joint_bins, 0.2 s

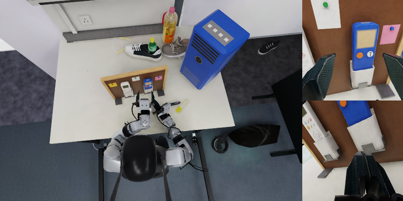R joints -4 -26 25 -4 49 -12 8, 328 -66 86, 87 48 12, 49 -77 -42, 0. L joints -41 6 -44 -24 -38 40 69, 340 -25 192, 100 -7 -3, -7 -100 -1, 65. Camera 28 -39 1004, 31 -2 -95, -7 -100 -1

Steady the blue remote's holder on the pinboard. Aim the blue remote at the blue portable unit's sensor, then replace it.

128 129 127 134 131 125 135 0 126 123 125 134 131 127 130 205
